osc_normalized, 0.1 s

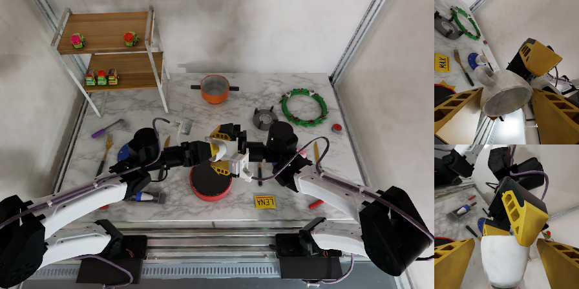R 220 -9 251, 8 99 -7, 51 2 86, 89. L 221 -4 251, 24 -96 -12, -43 -21 88, 63. Camera -109 -6 850, 50 -1 -86, -1 -100 1

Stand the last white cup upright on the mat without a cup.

[-0.009, -0.012, -0.009, -0.006, 0.014, 0.000, -0.94, 0.006, 0.007, -0.009, 0.001, 0.003, 0.007, -0.23]
